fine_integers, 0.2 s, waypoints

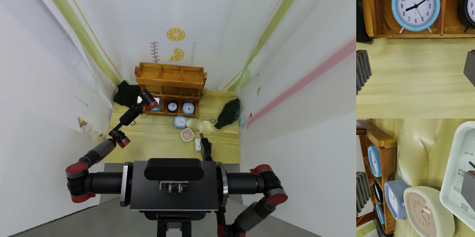R 275 -182 76, 81 14 -57, -56 -9 -82, 69. L 474 160 184, 16 -2 -99, -9 -100 0, 70. Camera 28 -3 1267, 32 -1 -95, 0 -100 1
27524,-18194,7613,-17482,14837,-7717,6879,47356,15968,18410,31206,-1417,2478,7000

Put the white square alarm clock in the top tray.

25932,-18269,7409,-17312,15113,-7831,7000,47348,15971,18401,31206,-1417,2473,7000
